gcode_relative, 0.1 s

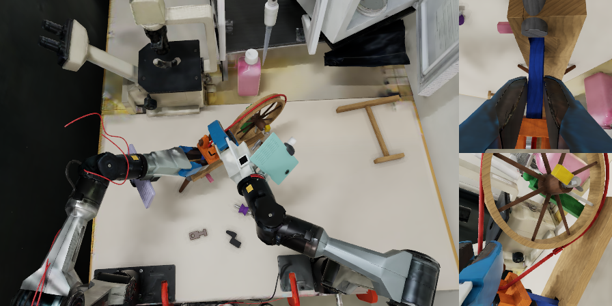R 358 -17 253, 89 20 -40, -26 -51 -82, 23. L 317 41 156, 24 -60 -77, 90 44 -6, 16. Camera 46 -24 984, 32 -1 -95, -7 -100 -1

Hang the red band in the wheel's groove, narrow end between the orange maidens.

T1 G91 G1 X-4.6 Y-1.1 Z1.3 A0.0 B0.0 C0.0 S23.8
T2 G91 G1 X0.0 Y0.0 Z0.0 A0.0 B0.0 C0.0 S0.0
